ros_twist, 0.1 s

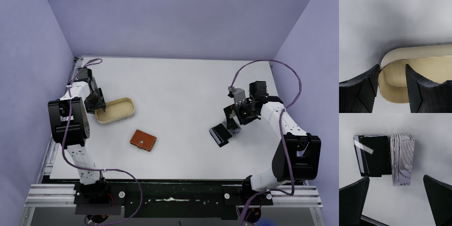R 307 -277 84, 32 28 -91, 49 -86 -10, 86. L 393 373 26, 29 4 -96, 34 -94 7, 40. Camera -165 54 957, 51 -3 -86, 1 -100 4

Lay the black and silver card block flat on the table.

right_twist: {linear: {x: 0.030, y: -0.015, z: -0.046}, angular: {x: 0.00, y: 0.00, z: 0.00}}
right_gripper: {position: 0.084}
left_twist: {linear: {x: 0.000, y: 0.000, z: 0.000}, angular: {x: 0.00, y: 0.00, z: 0.00}}
left_gripper: {position: 0.040}
